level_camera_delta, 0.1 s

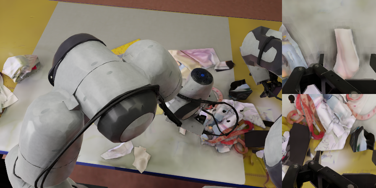R 414 749 477, 0 100 0, -18 0 98, 88. L 181 957 428, 0 100 0, -89 0 45, 78. Camera 968, 0 86 51, 100 0 0

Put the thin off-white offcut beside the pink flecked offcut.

R500500500500500500499 L500500500500500500459
